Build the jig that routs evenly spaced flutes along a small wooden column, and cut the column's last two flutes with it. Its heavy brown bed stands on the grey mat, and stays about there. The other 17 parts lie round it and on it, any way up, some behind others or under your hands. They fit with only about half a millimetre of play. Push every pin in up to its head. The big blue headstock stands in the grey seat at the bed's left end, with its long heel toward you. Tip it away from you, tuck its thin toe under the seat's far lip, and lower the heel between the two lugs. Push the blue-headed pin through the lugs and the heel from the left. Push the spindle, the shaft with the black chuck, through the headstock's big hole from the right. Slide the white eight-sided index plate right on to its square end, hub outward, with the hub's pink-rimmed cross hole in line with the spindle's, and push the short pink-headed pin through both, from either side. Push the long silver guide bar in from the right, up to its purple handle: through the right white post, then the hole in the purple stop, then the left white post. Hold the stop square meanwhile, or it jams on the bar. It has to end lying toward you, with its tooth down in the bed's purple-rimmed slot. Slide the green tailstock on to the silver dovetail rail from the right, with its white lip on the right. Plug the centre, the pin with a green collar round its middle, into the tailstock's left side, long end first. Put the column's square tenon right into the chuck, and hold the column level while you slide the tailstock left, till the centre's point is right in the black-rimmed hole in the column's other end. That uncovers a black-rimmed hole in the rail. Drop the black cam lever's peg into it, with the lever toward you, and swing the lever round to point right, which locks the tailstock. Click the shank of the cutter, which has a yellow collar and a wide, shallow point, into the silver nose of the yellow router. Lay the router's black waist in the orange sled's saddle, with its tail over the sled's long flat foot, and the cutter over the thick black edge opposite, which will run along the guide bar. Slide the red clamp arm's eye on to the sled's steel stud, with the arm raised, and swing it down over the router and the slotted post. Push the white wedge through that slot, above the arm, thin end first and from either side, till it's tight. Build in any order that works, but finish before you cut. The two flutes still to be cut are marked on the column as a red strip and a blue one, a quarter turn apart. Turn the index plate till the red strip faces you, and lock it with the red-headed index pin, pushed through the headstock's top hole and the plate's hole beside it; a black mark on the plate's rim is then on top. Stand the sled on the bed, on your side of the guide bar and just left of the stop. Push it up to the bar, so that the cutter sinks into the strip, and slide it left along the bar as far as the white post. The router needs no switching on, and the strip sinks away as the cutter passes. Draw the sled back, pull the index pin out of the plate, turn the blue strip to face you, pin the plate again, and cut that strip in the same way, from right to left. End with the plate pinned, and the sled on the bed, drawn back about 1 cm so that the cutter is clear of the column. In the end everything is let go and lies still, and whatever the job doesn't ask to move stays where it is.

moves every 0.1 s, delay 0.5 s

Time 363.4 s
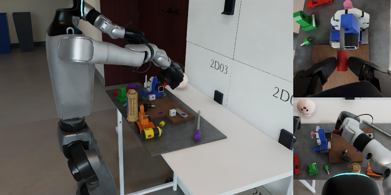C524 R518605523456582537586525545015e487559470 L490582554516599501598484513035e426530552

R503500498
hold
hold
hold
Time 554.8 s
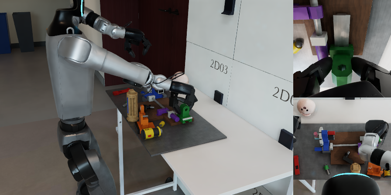C524 R536618484510597480592499540027e491570454 L490582554516599501598484512035e424535553

R496501509
R495501511
R494501513501497500490
R493501515501496500490
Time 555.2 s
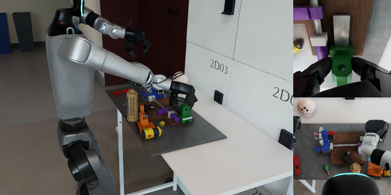C524 R536618484510598480592499540027e491570454 L490582554516599501598484512035e424535553

R493501516501495501490
R493501515501495501490
R493501515501494501490
R493501515502494501490
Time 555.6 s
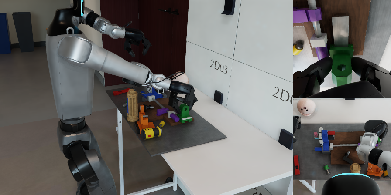C524 R536618484510597479593499537027e490570456 L490582554516599501598484512035e424535553

R493501515502494501490
R493501515502494502490
R493501515502494502490
R493501515502494501490
